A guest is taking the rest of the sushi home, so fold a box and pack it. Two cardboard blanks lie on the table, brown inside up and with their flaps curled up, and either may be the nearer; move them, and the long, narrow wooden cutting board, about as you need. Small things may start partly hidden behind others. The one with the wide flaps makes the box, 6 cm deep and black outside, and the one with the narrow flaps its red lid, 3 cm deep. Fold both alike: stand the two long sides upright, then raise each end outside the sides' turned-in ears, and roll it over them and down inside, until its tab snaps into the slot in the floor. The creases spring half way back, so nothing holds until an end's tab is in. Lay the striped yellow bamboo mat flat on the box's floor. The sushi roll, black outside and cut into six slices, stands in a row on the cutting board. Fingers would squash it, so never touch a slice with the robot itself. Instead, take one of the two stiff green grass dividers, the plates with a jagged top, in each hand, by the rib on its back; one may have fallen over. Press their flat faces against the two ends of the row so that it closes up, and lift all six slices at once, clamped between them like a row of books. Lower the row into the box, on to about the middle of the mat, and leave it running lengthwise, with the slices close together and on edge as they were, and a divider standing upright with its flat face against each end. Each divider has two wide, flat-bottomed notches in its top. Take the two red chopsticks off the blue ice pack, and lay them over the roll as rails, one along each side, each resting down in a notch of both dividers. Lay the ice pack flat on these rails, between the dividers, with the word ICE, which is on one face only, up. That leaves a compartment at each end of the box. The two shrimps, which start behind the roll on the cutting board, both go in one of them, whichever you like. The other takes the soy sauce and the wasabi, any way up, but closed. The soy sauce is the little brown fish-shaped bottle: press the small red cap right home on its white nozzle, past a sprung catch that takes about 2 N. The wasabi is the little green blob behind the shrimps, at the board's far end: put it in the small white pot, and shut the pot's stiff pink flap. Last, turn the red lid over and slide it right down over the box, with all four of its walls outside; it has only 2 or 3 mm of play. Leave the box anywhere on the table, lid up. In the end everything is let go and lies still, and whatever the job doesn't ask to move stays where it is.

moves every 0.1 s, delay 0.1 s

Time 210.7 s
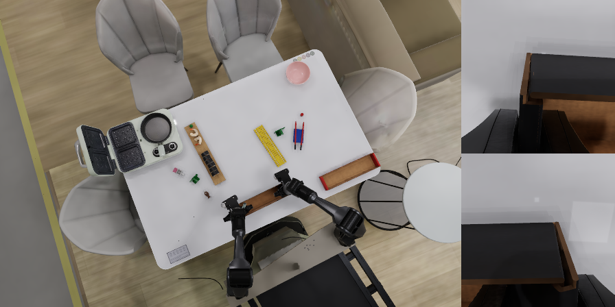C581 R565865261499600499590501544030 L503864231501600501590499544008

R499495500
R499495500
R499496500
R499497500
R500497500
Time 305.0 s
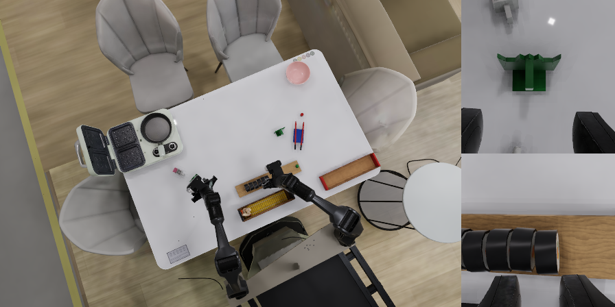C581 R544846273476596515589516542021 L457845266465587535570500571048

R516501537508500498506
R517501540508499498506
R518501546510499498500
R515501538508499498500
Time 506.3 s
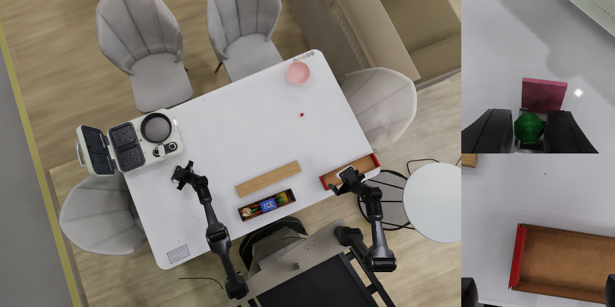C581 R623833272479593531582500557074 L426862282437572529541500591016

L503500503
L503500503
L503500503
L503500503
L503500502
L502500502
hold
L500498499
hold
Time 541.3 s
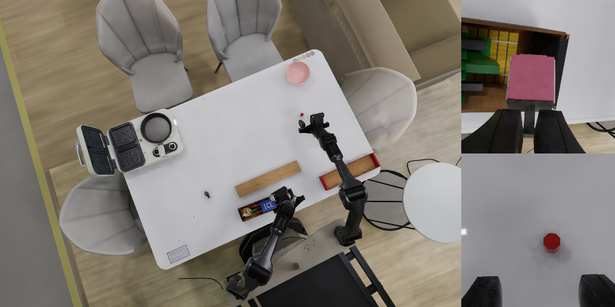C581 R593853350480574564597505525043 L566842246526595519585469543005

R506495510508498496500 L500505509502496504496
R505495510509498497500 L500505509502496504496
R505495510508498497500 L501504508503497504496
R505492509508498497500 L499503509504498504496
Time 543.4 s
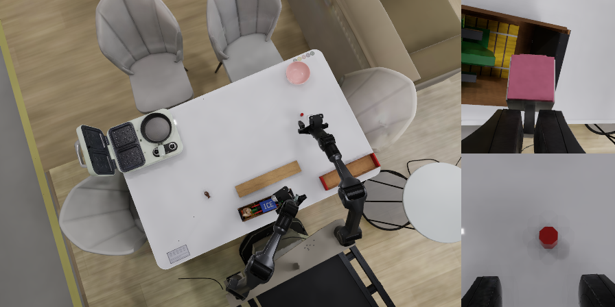C581 R593858350480574564597504525043 L568843246523596517583472548005

R504485509508498497500 L498502506503500502496
R504485509508498496500 L498501505503500502496
R504485509508498496500 L499501505503500501496
R504485509508498497500 L499501505503500501496
R504485509508498497500 L499501505503500501496
R504485509508498497500 L498501505503500502496
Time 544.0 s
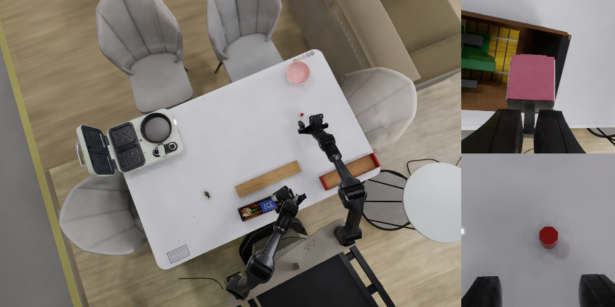C581 R593858350480574564597504525043 L567844247522596517583472548005

R504485509508498496500 L498501505503500502496
R504485509508498496500 L498501504
R504485509508499497500 L499501503
R504485509508498497500 L499501503
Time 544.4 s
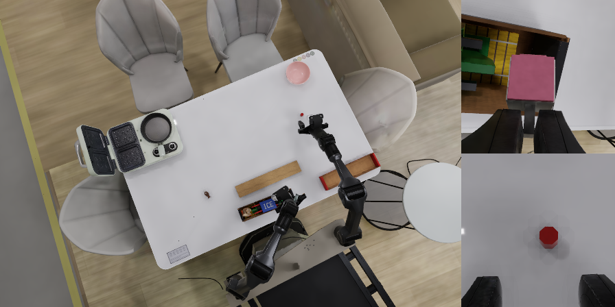C581 R593858350480574564597504525043 L567844247522596518583472548005

R504485509508498496500 L499501502
R504485509508498496500 L499501502
R504485509508498497500 L499501502
R504485509508498497500 L499501502
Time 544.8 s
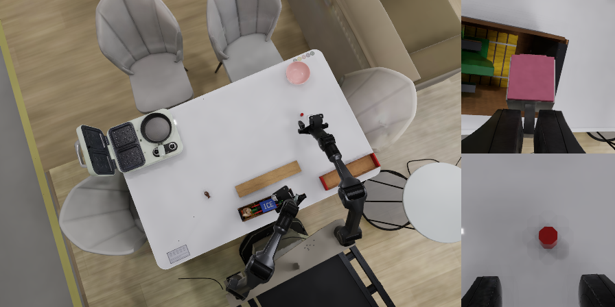C581 R593858350480574564597504525043 L567844247521596519583472548005

R504485509508498497500 L499501502
R504485509508498496500 L499501502
R504485509508498496500 L499501502
R504485509508499497500 L499501502
R504485509508498497500
R503485509508498497500
R503485509508498497500
R504485509508498497500
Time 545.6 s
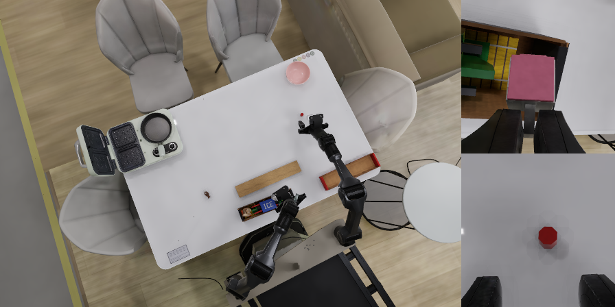C581 R594858350480574564597504525043 L567844248521596520584472547005

R504485509508498497500
R504485509508498496500
R504485509508498496500
R504485509508498497500 L501506500
R504485509508498497500 L501512501
R504485509508498497500 L502517501
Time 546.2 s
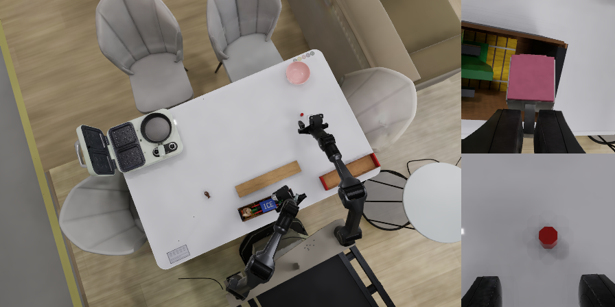C581 R593858350480574564597504525043 L567844248521596520583472547005

R504485509508498496500 L501520500
R504485509508498496500 L501519500
R504485509508498497500 L501517500
R504485509508498497500 L501514500
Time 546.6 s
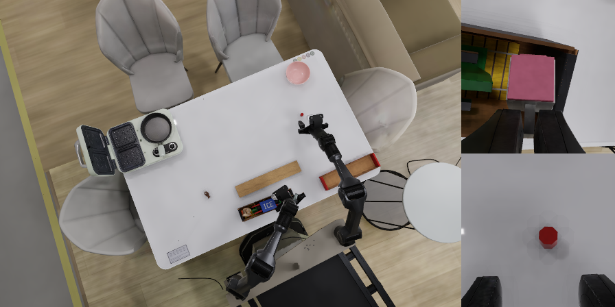C581 R593858350480574564597504525043 L568850249521596520583472548005

R504485509508498497500 L501512499
R504485509508498496500 L500510499
R504485509508498496500 L500510499
R504485509508498497500 L500507498
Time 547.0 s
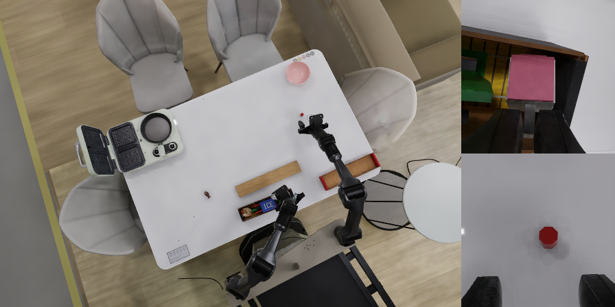C581 R593858350480574564597504525043 L568854249521596520583472548005

R504485509508498497500 L500504498
R504485509508498496500 L500502498
R504485509508498496500 L500501498
R504485509508498497500 L500501498499501500514
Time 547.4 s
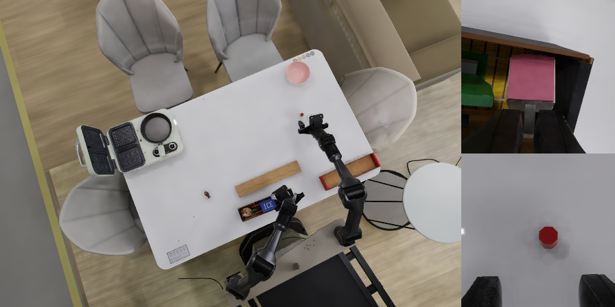C581 R593858350480574564597504525043 L568855249520596520583472548005

R504485509508498497500 L500501498499501500509
R504485509508498497500 L500501498499501500505
R504485509508498496500 L500501498
R504485509508498496500 L500501498
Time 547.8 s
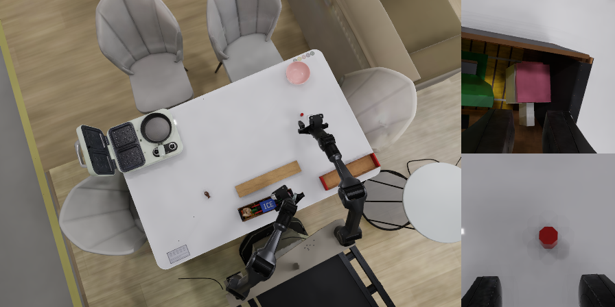C581 R593858350480574564597504525043 L568855249520596520583472548014

R504485509508498497500 L500501498
R504485509508498497500 L500501498
R504485509508498497500
R504485509508498496500
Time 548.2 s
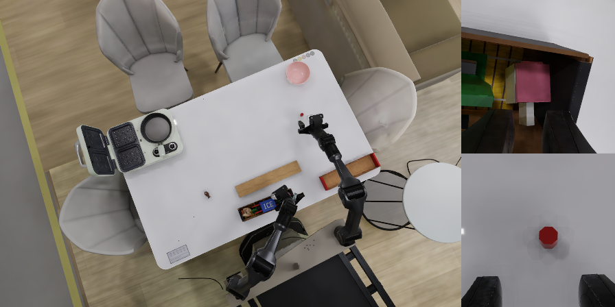C581 R593858350480574564597504525043 L568855249521596520584472547014

R504485509508498496500
R504485509508498497500 L499494499
R504485509508498497500 L499486499
R504485509508498496500 L499473499
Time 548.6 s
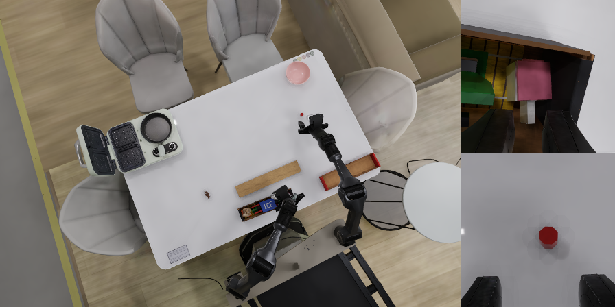C581 R593858350480574564597504525043 L568855248520596519584473547014

R504485509508498496500 L500462501
R503485512507501496500 L485467501503498501500
R502486514506503496500 L469477501504496503500
R500486516504505496500 L457488502505495506500
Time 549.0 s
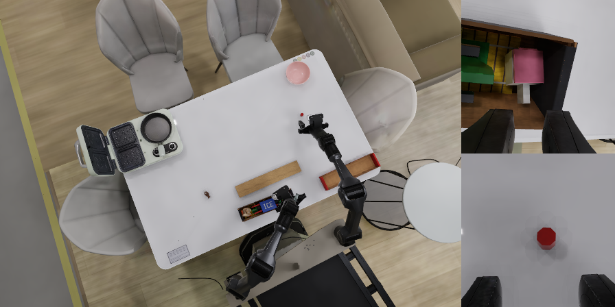C581 R594858351482574564597504524043 L567847247520596518584473547014

R499486516503505496496 L450495504505495508500
R497486515503505496500 L449496505506495508500
R497485514503504496500 L450495505506496508500
R499484512505502495500 L466495505505498505500
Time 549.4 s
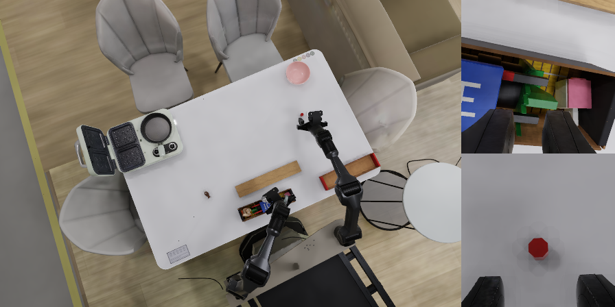C581 R594859354488577562599504515040 L552846247512597522583478551014

R501483509506500495500 L466495505505498506500
R502482508507498495500 L461497505506498507500
R502482508508498496500 L454497505506497508500
R502481508508497496500 L465497505505498506500
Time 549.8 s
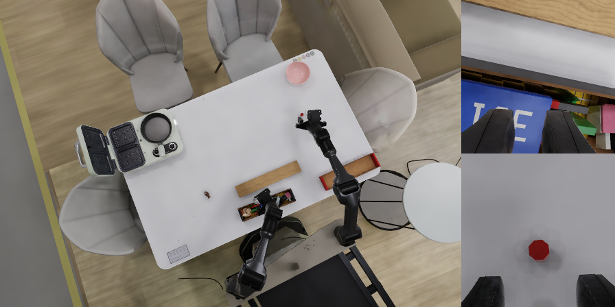C581 R593860354490579561599504511040 L541845246506597525583481552014

R501481508508497496500 L464497505505498506500
R501481508508497496500 L460498505505498507500
R501481508508497496500 L454498504505497509500
R501481508508497496500 L450498505505497509500
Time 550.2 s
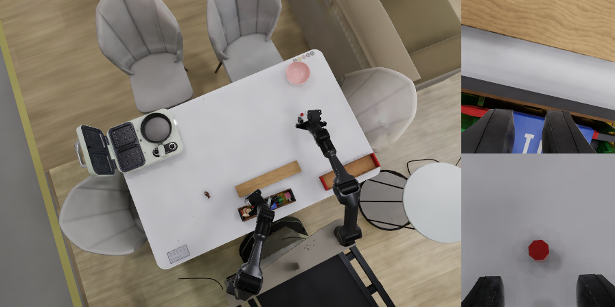C581 R593860354490579561599504511040 L530845246501596528582484554014

R501481508508497496500 L449498504505497509500
R502481508508497496500 L449498504506497509500
R502482508508497496500 L449498504506497510500
R501483508507498496500 L449498504505497510500
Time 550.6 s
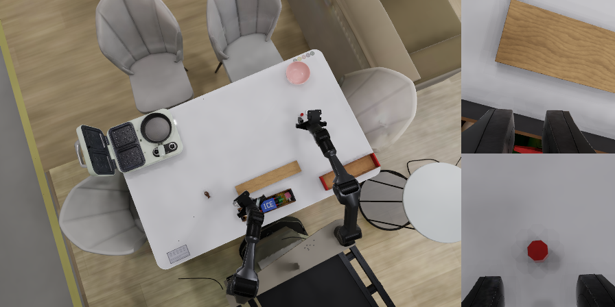C581 R594860354490578561599503511040 L517844246493595531581487557014

R500483507507498497500 L449498505505498510500
R500483507507498497500 L449498504505498510500
R500483507507498497500 L448498504505498510500
R500483507507498497500 L449498504505498510500
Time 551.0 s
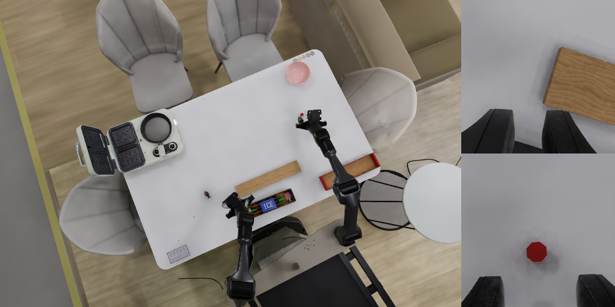C581 R594860355491578562599502512040 L502844246485593534579491560014

R500483507507498497500 L449502504505498511508
R500484507506497498500 L451507504505498511508
R500483507506497498500 L455509504504499510505
R500483507506498498500 L468506505503500507500
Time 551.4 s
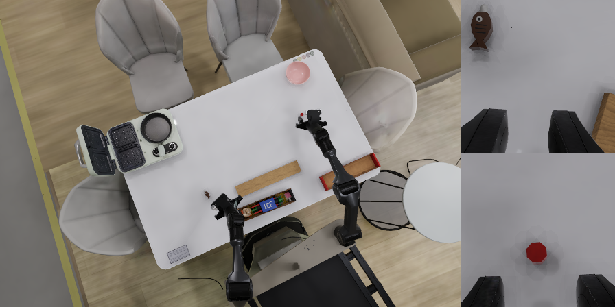C581 R594860355491578562599502512040 L487845246476590537577495563021

R500484507506498497500 L474510505502500506525
R501484506506498497500 L478514505502500506524
R502485506506498497500 L479517504501501505512
R502486506506498497500 L481515504501500505500
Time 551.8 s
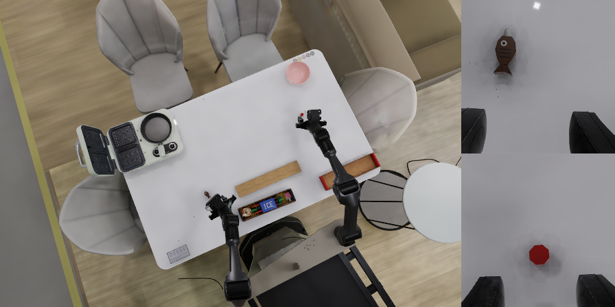C581 R593859355491578562599503512040 L479847246471587539576497564045

R502486506506498497500 L483512504501500504500
R502486506506498497500 L485510504501500504500
R502486506506498497500 L486510504501501504500
R502486506506498497500 L487510504501501504500
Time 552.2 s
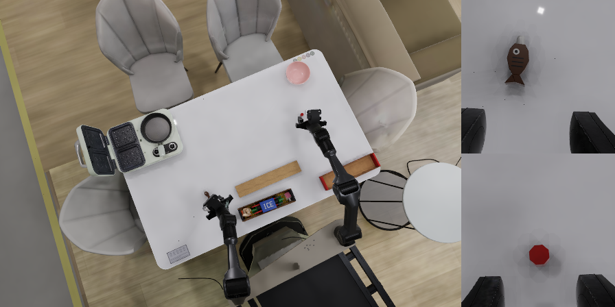C581 R593859355491578562599502512040 L475850246469586539576498565045

R501487505505498498500 L487509504501501503500
R500490503504499499500 L488509503501500503500
R500493502 L490507503501501503500
R500496501 L493505503500501503500
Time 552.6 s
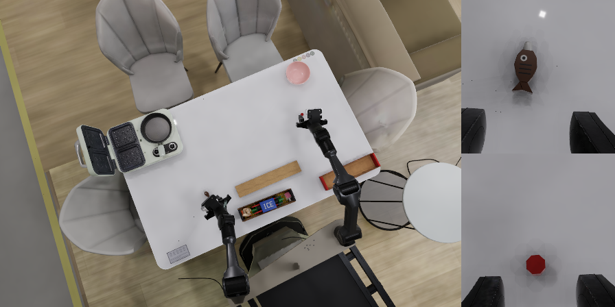C581 R594856356491575565599500514040 L473852246467586540575498566045

R499497500 L494504503
R499497500 L494503503
R499497501 L494503503
R499496501 L495503503
R499496501 L495503503
R499496501 L495503503
R499496501 L494503503
R499496501 L495503503
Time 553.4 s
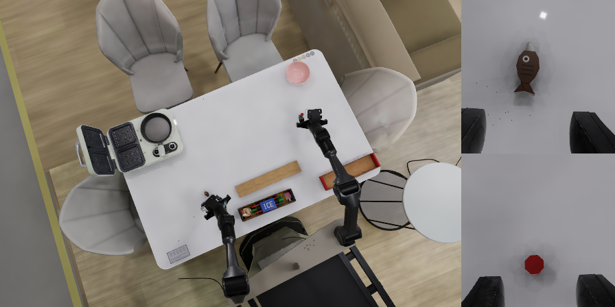C581 R594857356492575565599499514040 L472853246467586540575498566045

R499496501 L495502503
R499497501 L496501503
R499498500 L496501504
L496501503
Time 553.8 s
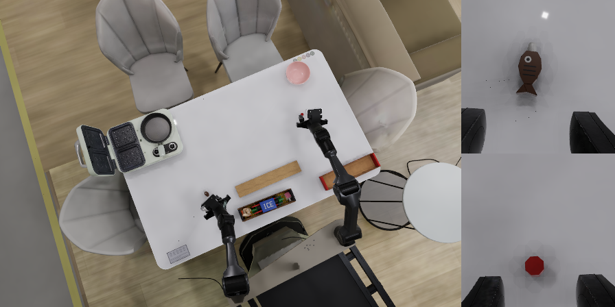C581 R594856356491575566599499514040 L472853246466586539575499566045

L496500503
L496500504
L496500503
L497500503
L497500503
L496500503
L496500503
L497500504
R498511507500498500500 L490511511501503501500
R497520513500496500500 L485521516501504501500
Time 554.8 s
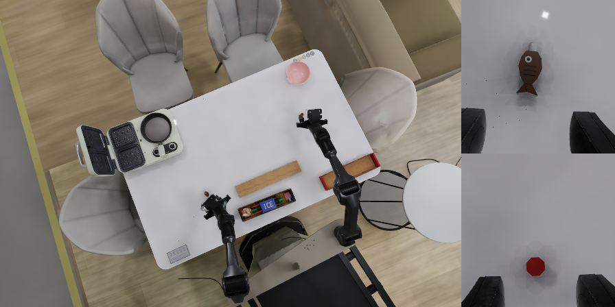C581 R594856357491575566599499514040 L472854246466586539575499566045

R496520513500496500500 L486519516501504502500
R496522511499497500495 L487516517502504502500
R499519511499498500495 L488512517502504502500
R500515511 L488511517503504502500
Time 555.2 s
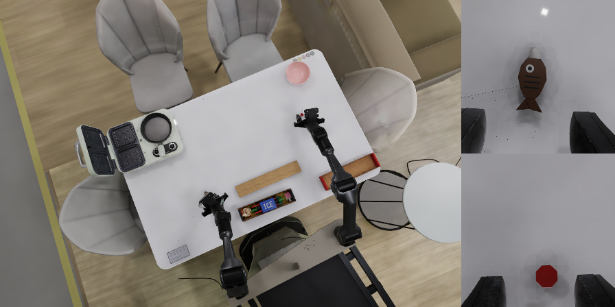C581 R591862359489575565598499518037 L469861249468586539577500564045

R502511509500498500500 L490508514502504502500
R503510507 L492506512502503502500
R503509506 L493504511502502502500
R503508506 L494504510503502502500
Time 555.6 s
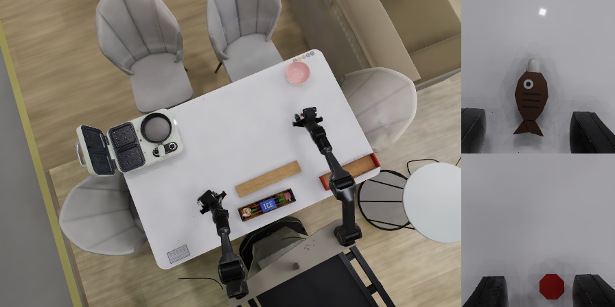C581 R590866361488575565598499520036 L466866251469586540578500562045

R503508506 L494503509503501501500
R503508506 L495503509503501501500
R503508506 L495504508
R504506505 L495502508
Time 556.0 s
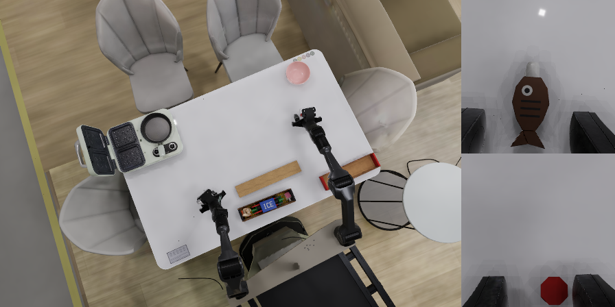C581 R590869362487575565598499521036 L466869252469586540579500561045

R504503505 L496500506
R504501504 L496500504
R504501504 L496500504
R504501503 L497500504
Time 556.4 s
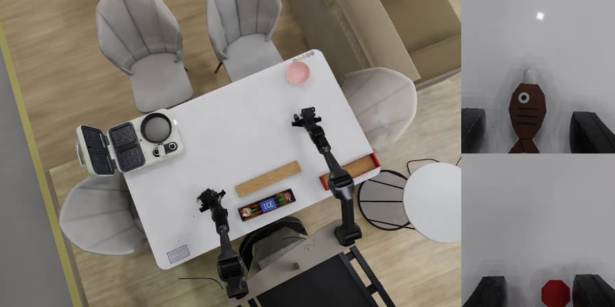C581 R590870362487575565598499521036 L465869253468585541579500561045

R504501503 L497500503
R505501503 L497500503
R505501503 L497500503
R504501503 L497500503
R504501503 L497500503
R504501503 L497500503
R505501503 L497500503
R505501503 L497500503
R504501502 L497500502
